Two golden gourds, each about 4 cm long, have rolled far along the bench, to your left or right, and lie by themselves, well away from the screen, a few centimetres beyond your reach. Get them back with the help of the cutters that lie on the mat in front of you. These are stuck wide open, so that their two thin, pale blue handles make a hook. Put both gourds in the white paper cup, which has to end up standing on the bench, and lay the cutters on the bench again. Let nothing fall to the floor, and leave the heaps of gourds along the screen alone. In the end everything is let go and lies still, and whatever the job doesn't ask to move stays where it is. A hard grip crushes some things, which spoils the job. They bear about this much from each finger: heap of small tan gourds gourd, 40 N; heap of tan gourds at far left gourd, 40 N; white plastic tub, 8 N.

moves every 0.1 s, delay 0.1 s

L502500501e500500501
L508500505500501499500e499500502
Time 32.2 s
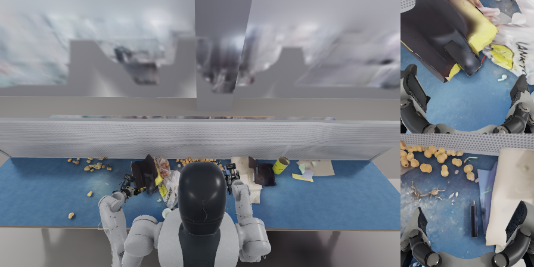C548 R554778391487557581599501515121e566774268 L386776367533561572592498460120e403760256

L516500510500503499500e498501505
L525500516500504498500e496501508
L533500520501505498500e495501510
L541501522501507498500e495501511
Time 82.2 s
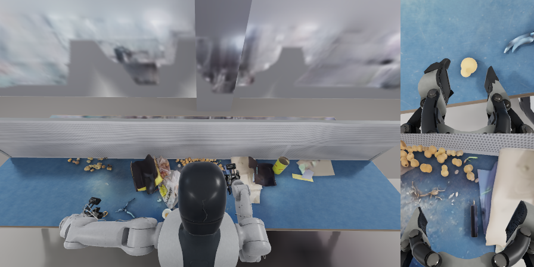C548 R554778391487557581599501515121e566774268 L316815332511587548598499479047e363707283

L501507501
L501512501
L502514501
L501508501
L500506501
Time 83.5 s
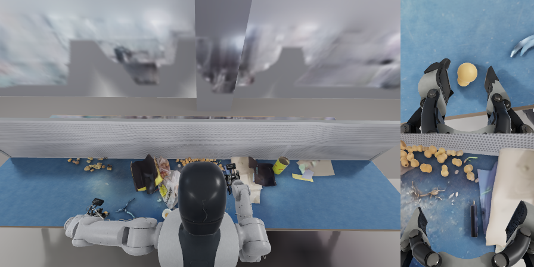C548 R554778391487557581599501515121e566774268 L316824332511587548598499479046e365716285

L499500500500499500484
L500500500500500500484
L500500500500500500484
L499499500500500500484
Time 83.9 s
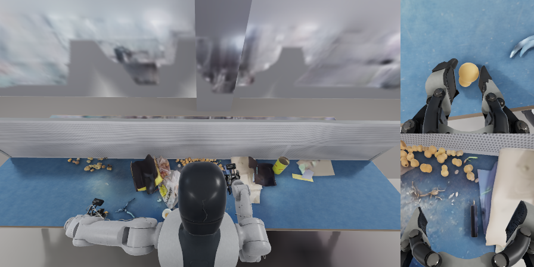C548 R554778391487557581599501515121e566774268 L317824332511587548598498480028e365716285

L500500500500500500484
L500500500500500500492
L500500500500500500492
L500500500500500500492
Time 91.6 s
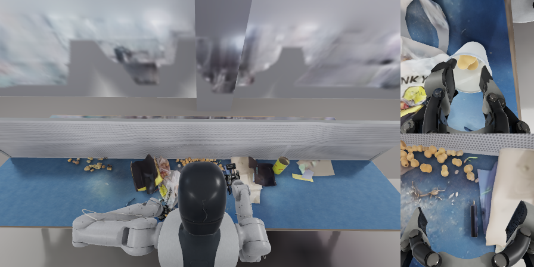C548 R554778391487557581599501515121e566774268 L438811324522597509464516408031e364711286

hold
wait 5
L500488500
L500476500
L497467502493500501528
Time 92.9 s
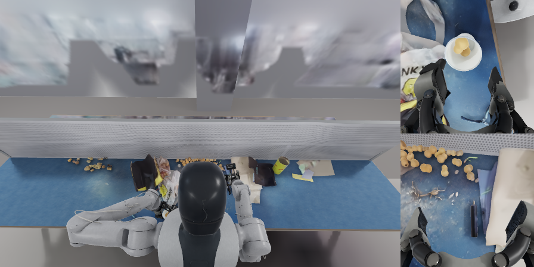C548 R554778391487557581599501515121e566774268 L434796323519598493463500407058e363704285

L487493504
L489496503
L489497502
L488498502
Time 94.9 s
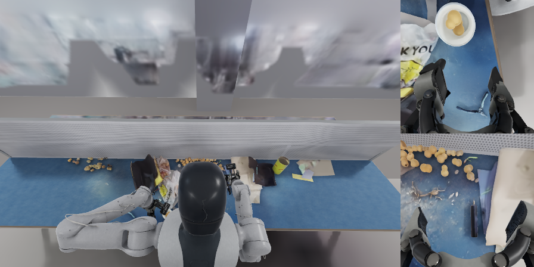C548 R554778391487557581599501515121e566774268 L423793324519598491464498407058e362694280

hold
hold
hold
hold
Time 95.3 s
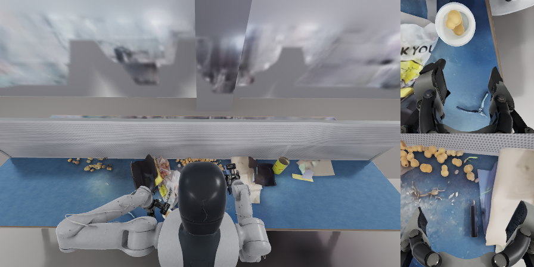C548 R554778391487557581599501515121e566774268 L423793324519598491464498407058e362694280

done
